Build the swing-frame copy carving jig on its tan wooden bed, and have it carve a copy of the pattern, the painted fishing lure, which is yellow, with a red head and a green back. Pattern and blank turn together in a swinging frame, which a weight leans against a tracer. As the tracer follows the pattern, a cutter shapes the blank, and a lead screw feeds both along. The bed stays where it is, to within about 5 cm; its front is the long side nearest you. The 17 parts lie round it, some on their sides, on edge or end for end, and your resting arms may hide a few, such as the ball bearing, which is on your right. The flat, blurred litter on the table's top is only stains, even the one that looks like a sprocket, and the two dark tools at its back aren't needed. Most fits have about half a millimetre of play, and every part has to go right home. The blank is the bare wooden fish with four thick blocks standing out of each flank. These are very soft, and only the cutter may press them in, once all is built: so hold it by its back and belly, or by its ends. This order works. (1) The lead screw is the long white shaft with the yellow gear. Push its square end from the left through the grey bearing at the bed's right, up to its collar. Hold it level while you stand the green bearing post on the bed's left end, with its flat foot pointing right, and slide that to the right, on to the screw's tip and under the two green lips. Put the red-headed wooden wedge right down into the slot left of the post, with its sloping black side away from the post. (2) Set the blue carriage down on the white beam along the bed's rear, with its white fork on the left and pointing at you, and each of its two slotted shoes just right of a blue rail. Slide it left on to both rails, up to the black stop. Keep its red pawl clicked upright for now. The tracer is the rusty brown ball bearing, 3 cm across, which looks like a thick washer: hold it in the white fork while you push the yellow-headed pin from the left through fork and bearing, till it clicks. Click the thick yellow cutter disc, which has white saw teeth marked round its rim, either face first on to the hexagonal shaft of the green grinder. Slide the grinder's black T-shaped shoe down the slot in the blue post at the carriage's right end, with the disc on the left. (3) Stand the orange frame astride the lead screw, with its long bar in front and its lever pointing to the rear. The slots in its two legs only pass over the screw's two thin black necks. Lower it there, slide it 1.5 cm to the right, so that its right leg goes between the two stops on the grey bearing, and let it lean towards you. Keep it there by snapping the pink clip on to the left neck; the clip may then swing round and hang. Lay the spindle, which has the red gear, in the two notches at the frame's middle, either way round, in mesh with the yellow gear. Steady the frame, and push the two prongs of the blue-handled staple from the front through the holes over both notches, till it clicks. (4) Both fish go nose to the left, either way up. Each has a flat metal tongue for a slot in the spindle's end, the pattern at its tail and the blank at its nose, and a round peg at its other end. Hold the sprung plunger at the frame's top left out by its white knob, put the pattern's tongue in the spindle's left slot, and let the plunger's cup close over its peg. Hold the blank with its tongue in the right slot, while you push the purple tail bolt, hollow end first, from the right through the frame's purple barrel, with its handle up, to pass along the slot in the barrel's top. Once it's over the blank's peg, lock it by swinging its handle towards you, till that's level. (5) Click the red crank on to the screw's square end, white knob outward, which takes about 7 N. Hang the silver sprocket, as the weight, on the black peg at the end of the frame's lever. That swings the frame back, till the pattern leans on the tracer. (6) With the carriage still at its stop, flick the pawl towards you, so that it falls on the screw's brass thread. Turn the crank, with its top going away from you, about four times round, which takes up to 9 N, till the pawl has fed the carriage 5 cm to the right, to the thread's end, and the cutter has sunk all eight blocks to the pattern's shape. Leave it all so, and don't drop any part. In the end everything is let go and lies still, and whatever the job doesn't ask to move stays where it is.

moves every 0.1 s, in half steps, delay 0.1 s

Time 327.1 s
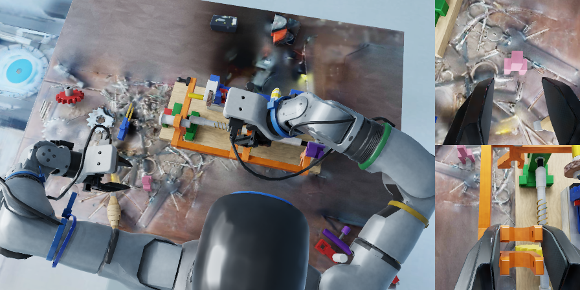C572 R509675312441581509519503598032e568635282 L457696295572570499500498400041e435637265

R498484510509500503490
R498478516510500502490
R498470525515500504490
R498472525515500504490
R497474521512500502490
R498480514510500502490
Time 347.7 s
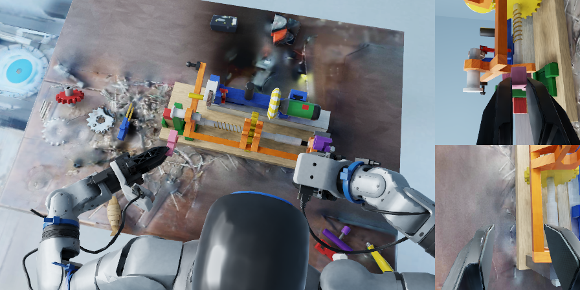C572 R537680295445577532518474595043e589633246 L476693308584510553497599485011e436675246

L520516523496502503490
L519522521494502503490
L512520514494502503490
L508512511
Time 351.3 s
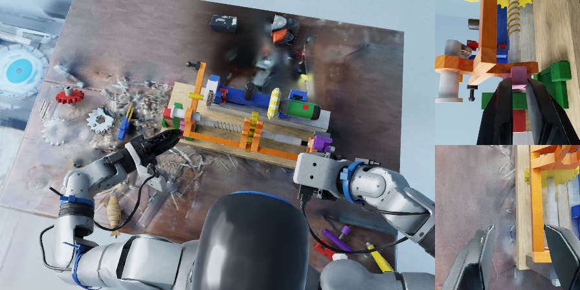C572 R537680295445577532518474595043e589633246 L481696318584512553497599484011e439679255

L504504512
L504504512500502500490
L503504508
L501502508
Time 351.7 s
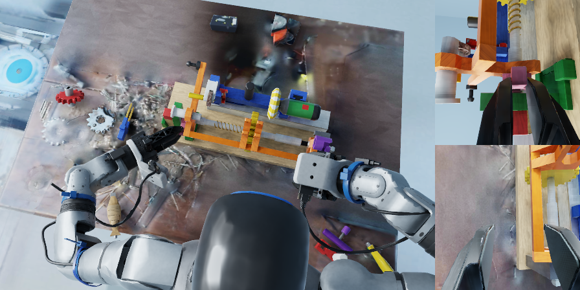C572 R537680295445577532518474595043e589633246 L482697320584511553496599484011e439680257

L499500508500498500490
L498500510
L497500509
L497500507
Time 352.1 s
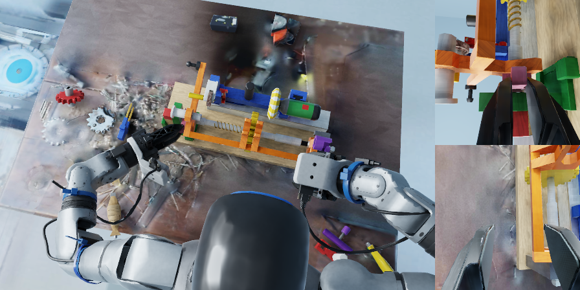C572 R537680295445577532518474595043e589633246 L482697321584511552496599484011e440680259

L499500504
L499500504
L499500504
L499500504
L499500504
L499500504
L499498504502498500514
L499494504502498500512
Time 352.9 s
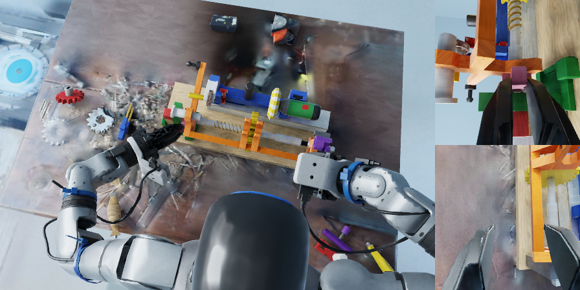C572 R537680295445577532518474595043e589633246 L482697321584511552497599484012e440680259

L499494504502498500510
L500494500
L475492484
L450492467
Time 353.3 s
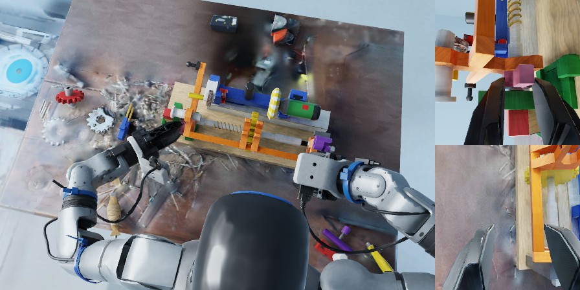C572 R537680295445577532518474595043e589633246 L481697322584511553497599484022e440680258

L436486467497492492500
L434480482494482485500
L441474499490472475500
L445470510492468471500
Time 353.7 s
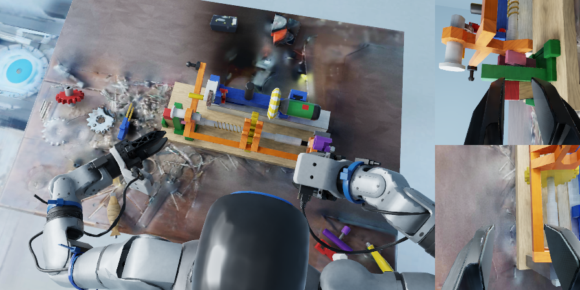C572 R537680295445577532518474595043e589633246 L472696317581510558503598480022e437677254

L448476518489466469500
L448482518489464469500
L446488518487464468500
L448492516485464470500
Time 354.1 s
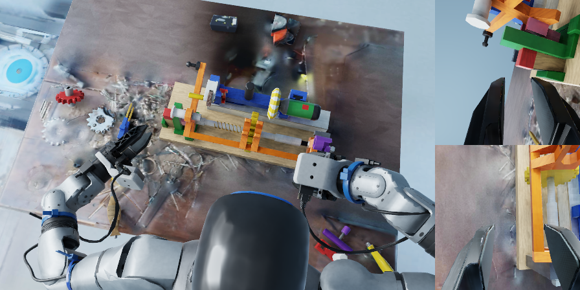C572 R537680295445577532518474595043e589633246 L464693319569501572523594476022e437676250

L450490516483464470540
L450494514481464470540
L450494516481464470540
L448496516481466470523
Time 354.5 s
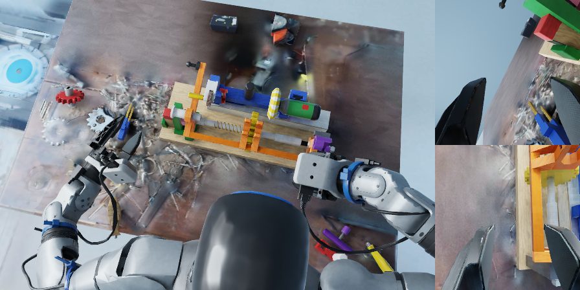C572 R537680295445577532518474595043e589633246 L455693322552500585544586474061e436675245

L448498514480466473510
L448498514480466473500
L448498514480466473500
L444494517480466473500
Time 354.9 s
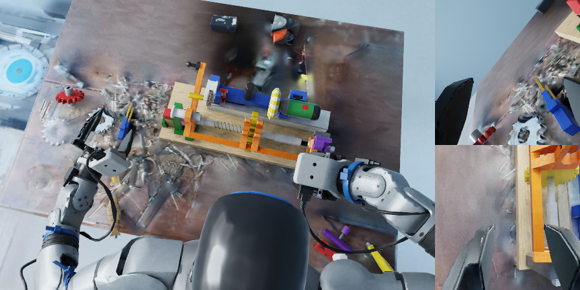C572 R537680295445577532518474595043e589633246 L447693324534504594562574474077e436674242

L444496517480466473500
L444500515478468473500e499494492
L446502514480468473500e499496496
L442502515480468473500
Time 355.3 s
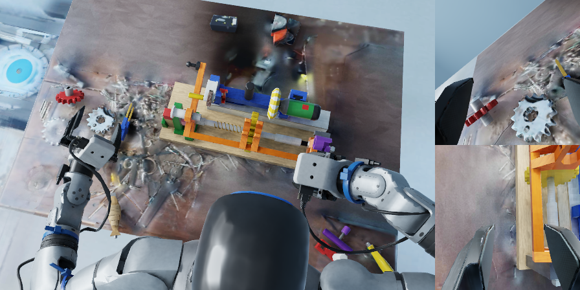C572 R537680295445577532518474595043e589633246 L439694327517512598578559479077e435672242

L444508515480468473500
L444510515480468473500
L444512517481468470500
L444514519483468470500
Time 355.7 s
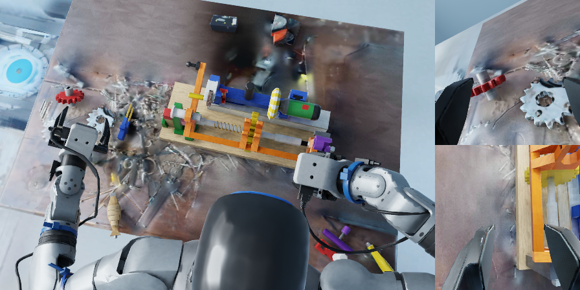C572 R537680295445577532518474595043e589633246 L430696329502524597590542488077e435671243

L444522519486468472500
L448526516486472476500
L457526513487476484500
L467526507488482488500
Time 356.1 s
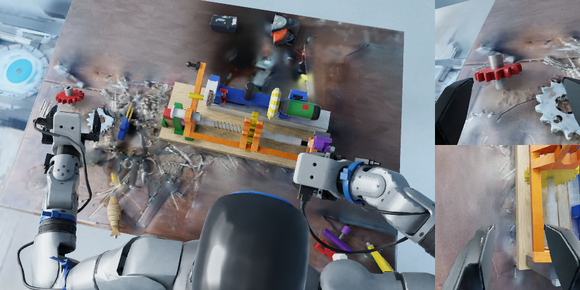C572 R537680295445577532518474595043e589633246 L423700333491532594597525501077e435673248

L475522506493484491500
L477516506495486495500
L481512505495488497500
L482512503495492497500
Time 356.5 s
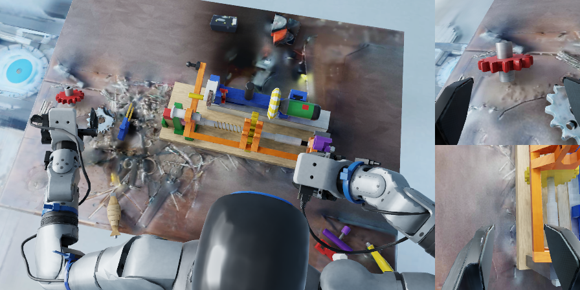C572 R537680295445577532518474595043e589633246 L420704335486537592598518508077e435674251

L484510502497492496500
L484508502497492496500
L486508502497492496500
L486508502498492498500
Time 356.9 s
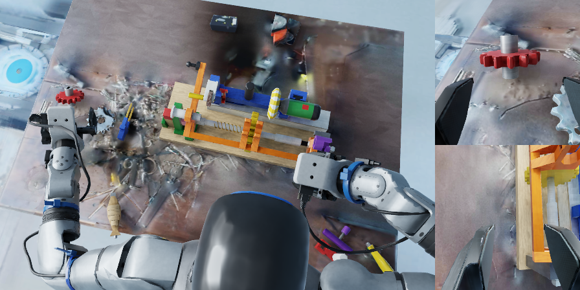C572 R537680295445577532518474595043e589633246 L419706336484540590598515511077e436675253

L488504502
L490500500
L492496499
L494496499
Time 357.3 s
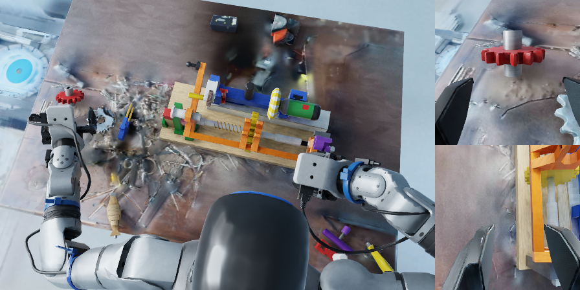C572 R537680295445577532518474595043e589633246 L418707336482541590598514513077e436676254

L494494499
L494494499
L494494499
L494494499
L494494499
L494494499
L494494501
L496494501
L496494501
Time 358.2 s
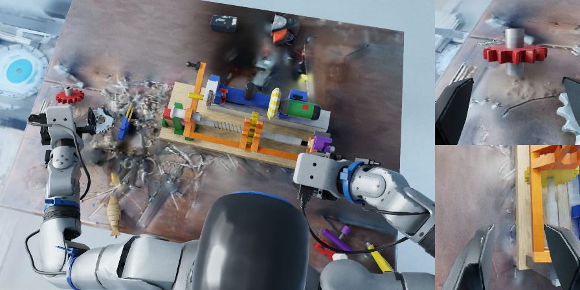C572 R537680295445577532518474595043e589633246 L418707336482541589598514514077e436676254

L498494500
L498496502
L498496502
L498496502
L498496500
L498496500
L498496502
L498496502
L498496502
L498496502
L498496502
hold
L496498513502500502500
L494498525506500501500
L495504531
L496512527502500502500
L496514517
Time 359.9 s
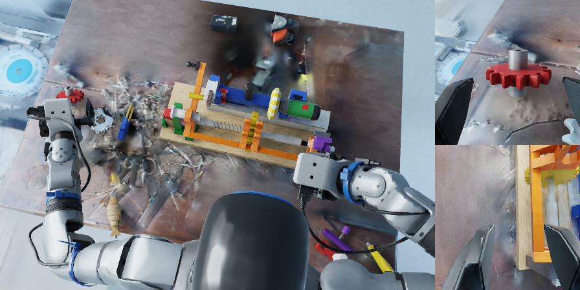C572 R537680295445577532518474595043e589633246 L417705341481536591598514515077e437677258

L498516512500500500500
L500514510
L502514512
L503512508
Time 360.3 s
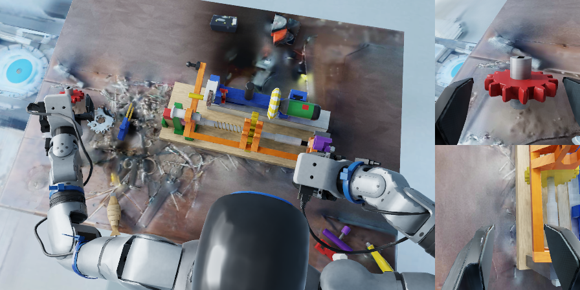C572 R537680295445577532518474595043e589633246 L416707344480535591598514516077e439678261

L503512508
L503512508
L503512510
L503512508
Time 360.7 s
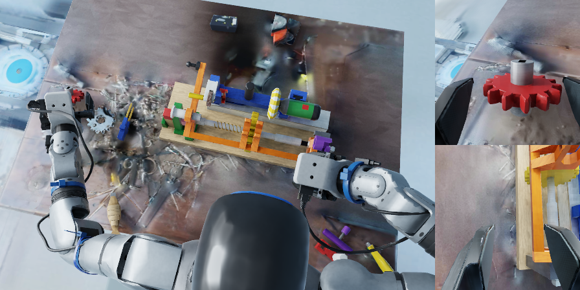C572 R537680295445577532518474595043e589633246 L415707346480535591598514516077e440678263

L505510505498502500469
L506510501498502500469
L506508501498502500480
L506506501498502500486
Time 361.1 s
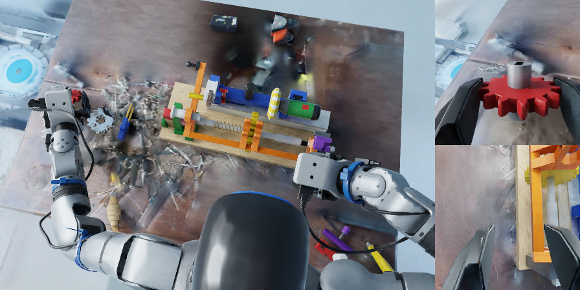C572 R537680295445577532518474595043e589633246 L415708346480535591598514516060e440678265

L506508501498502500486
L508506501498504500486
L506506501
L508508501
L506508499
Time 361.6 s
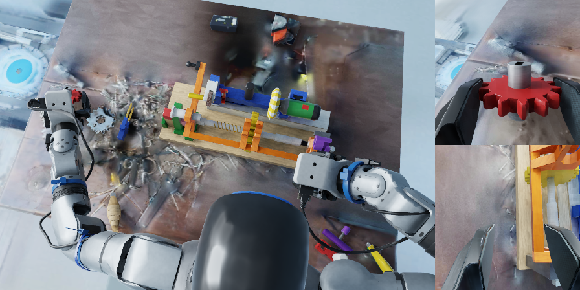C572 R537680295445577532518474595043e589633246 L415708346480535591598514516060e440678265

L506506499
L506506501
L506508499
L506508499
L506506499
L506506499
L506508499
L506506501
L506508499
L506508499
L506506499
L506506499
L508506501
L508506501
L508508499
L506508499
L508506501
L506508499
L508508499
L506506499
L508506501
L506508499
L512476500496508501490
L518446501496514503490
L537428506495528507490
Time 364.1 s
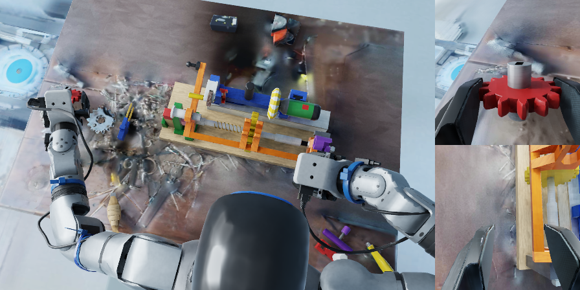C572 R537680295445577532518474595043e589633246 L415706346482537591598516513060e439677264

L552424512500538510490
L567438516500544514490
L575448517500544514490
L582456518500542514490
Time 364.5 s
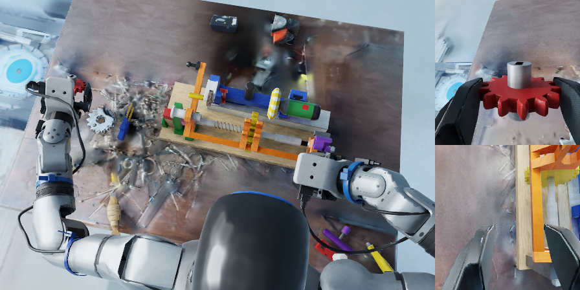C572 R537680295445577532518474595043e589633246 L423694348498537593597522493060e435670263

L584460518498542512490
L569470514498534510490
L568472510497530509490
L572474507497530509490
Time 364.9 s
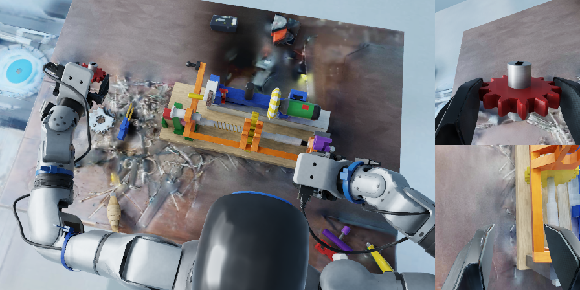C572 R537680295445577532518474595043e589633246 L435688351517537591592528472060e434666265

L574470507497532509490
L575470503495532509490
L577472498495530509490
L579474498493530507490
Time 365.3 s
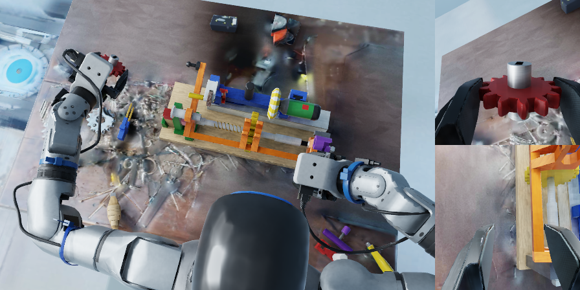C572 R537680295445577532518474595043e589633246 L448682352531540586583532455060e434663268

L580474494493530507490
L579474488493530507490
L580476484491532507490
L553484488495522505490
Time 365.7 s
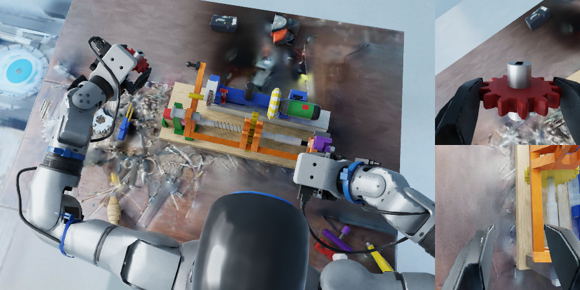C572 R537680295445577532518474595043e589633246 L462676351545543578572533440060e435660271

L550488484493520505490
L557484479493522505490
L575474474493528505490
L552484482495520505490
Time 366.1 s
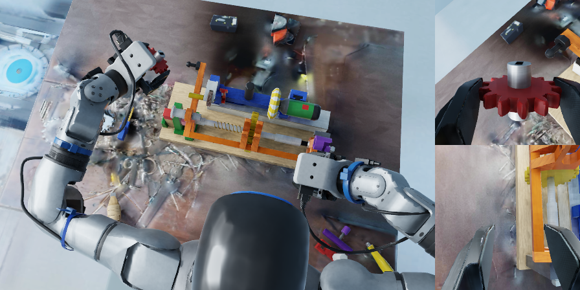C572 R537680295445577532518474595043e589633246 L473672348555547569562533429060e436658274

L549488476493520505490
L556486469493522505490
L571478463493528505490
L550488472494520503490
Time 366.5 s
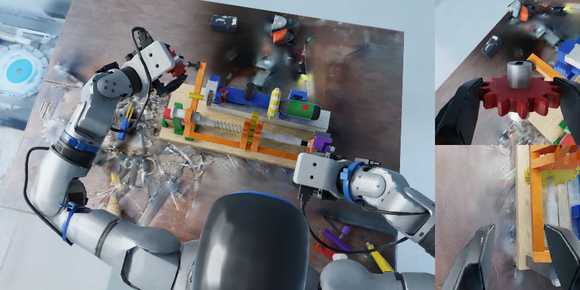C572 R537680295445577532518474595043e589633246 L482668344562550560550533420060e438656277

L550490468493520505490
L552486460493524505490
L567478449493530505490
L547492462492520503490e513502520
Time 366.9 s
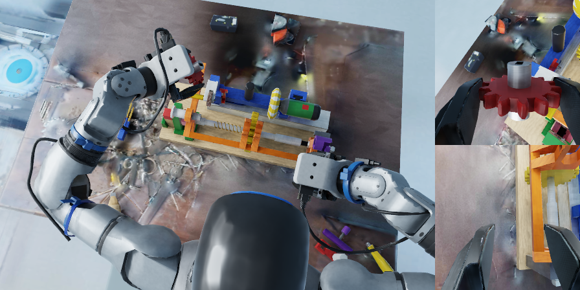C572 R537680295445577532518474595043e589633246 L491665338568554550538533413060e439654280

L546494459493520505490
L547488450495524507490
L554478441497528509490
L538492458495520505490
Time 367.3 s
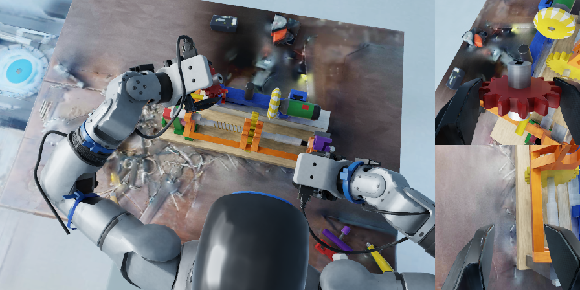C572 R537680295445577532518474595043e589633246 L500662330572557539524531408060e442653284

L537500454491520507490
L540500443490524512490
L545498438490526514490
L540510443483524523490
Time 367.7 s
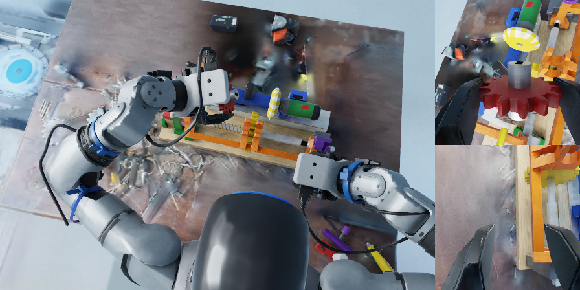C572 R537680295445577532518474595043e589633246 L507660321574562527510530405060e444650287

L537518450480520529490
L523520468486512524490
L516528483486508530490
L517526489487508534490
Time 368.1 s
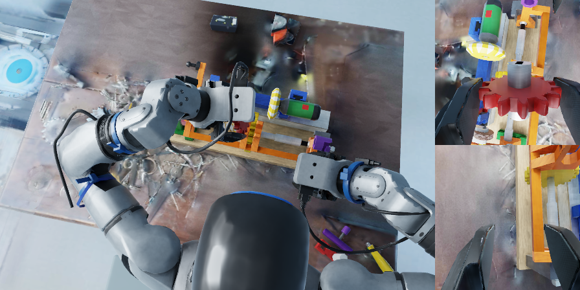C572 R537680295445577532518474595043e589633246 L512662313566574513494523403060e450645292

L517516495490506528490
L510522500488500528490
L510518502490502528490
L514514502492504528490
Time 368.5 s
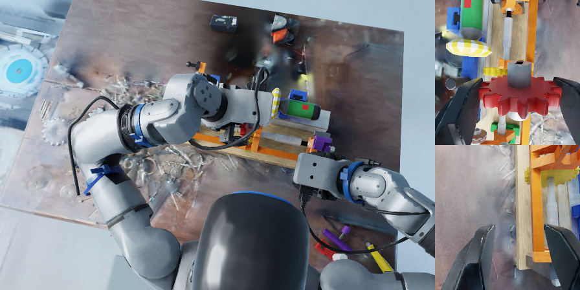C572 R537680295445577532518474595043e589633246 L515665311553584505485516402060e456641295

L507512505495500521490
L507510503496500517490
L509506503498500516490
L510506502497502519490
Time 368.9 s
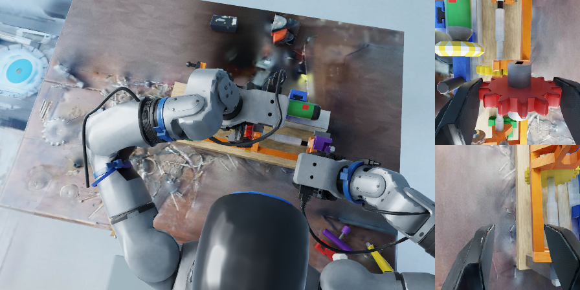C572 R537680295445577532518474595043e589633246 L517667311542591501481510402060e462637297

L511506504497502519490
L509506507497502519490
L507504505500500512490e522474497
L505500505501498506490e511480494
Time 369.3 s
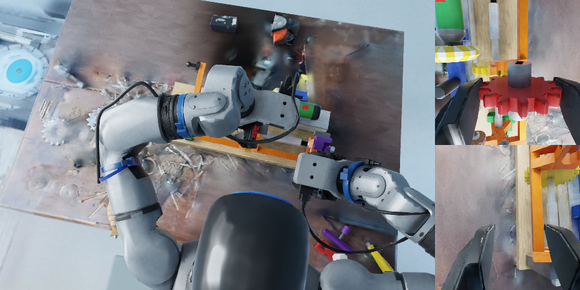C572 R537680295445577532518474595043e589633246 L518668311533595498478506403060e467634297

hold
L503498504
L505496503
L505494503
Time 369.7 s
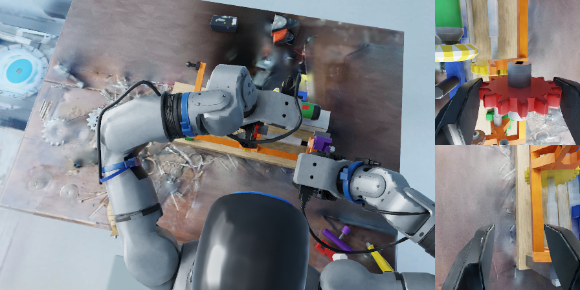C572 R537680295445577532518474595043e589633246 L518669310531595498478505403060e468632297

L503494504
L503494504
L505494503
L505494503
L505494503
L505494503
L505494503
L503496504
hold
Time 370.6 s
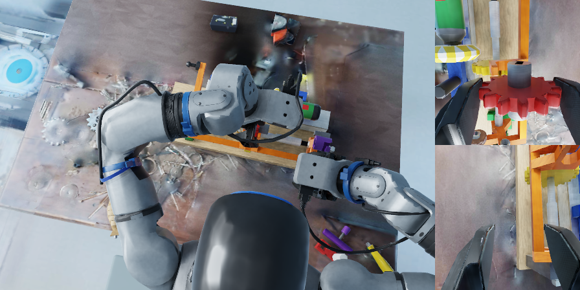C572 R537680295445577532518474595043e589633246 L519668311531595498478505403060e468632297

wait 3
L498504502
L496508503
L495510505
L493512505502498502490
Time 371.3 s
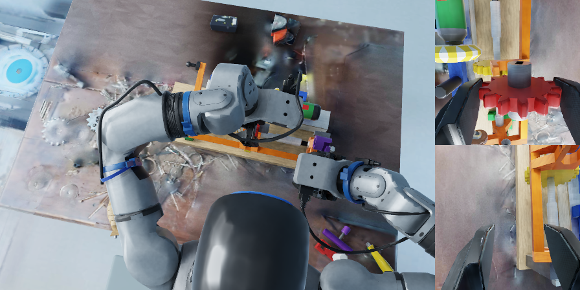C572 R537680295445577532518474595043e589633246 L519669311531595498478505403060e468632297

L493512507
L493512505
L494508503
L496504503
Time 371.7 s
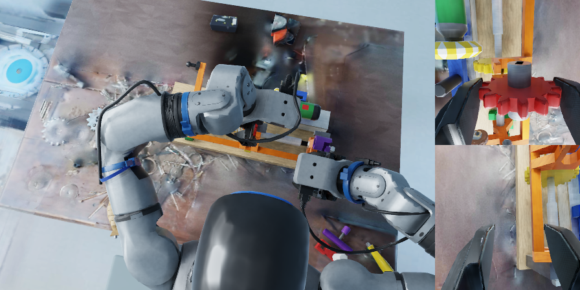C572 R537680295445577532518474595043e589633246 L518670312531595499479506402060e468633297

L498504500
L498504500
L498502500
L498502500
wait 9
L498502500
L496504503
L498504502
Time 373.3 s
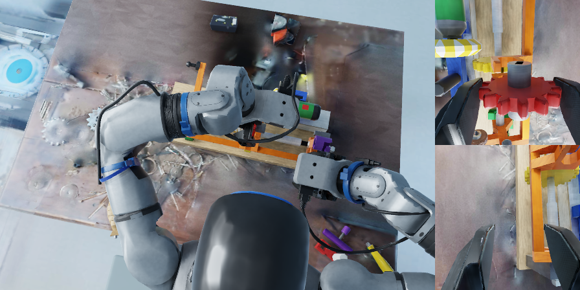C572 R537680295445577532518474595043e589633246 L517671312530595499479506402060e467633297

L500504502
L502504502
L502506502
L502506502
